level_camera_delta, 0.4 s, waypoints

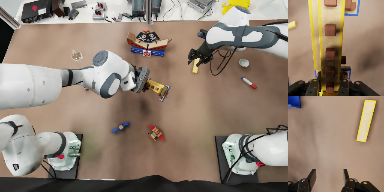R 274 771 463, -30 94 -13, 95 28 -14, 55. L -32 749 328, 42 90 10, -44 30 -85, 32. Camera 946, -4 95 32, 100 4 0

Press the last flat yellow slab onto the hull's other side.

R573562579512516465501 L502501491460465481468
